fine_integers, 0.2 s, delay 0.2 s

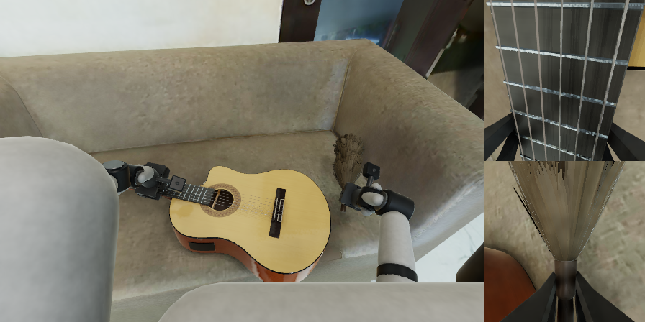R 538 -284 91, 69 5 -72, -25 -92 -31, 15. L 566 327 89, 33 -8 -94, -91 22 -34, 58. Base. Camera 65 60 729, 70 0 -71, 0 -100 0
53796,-28402,9098,-26926,5299,-10636,1462,56552,32680,8886,-17900,22841,-4001,5819,0,0,0

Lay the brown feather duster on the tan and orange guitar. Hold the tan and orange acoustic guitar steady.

51503,-25341,15730,-26800,4210,-10675,0,56530,32670,8903,-17892,22831,-4014,1679,-9,0,4
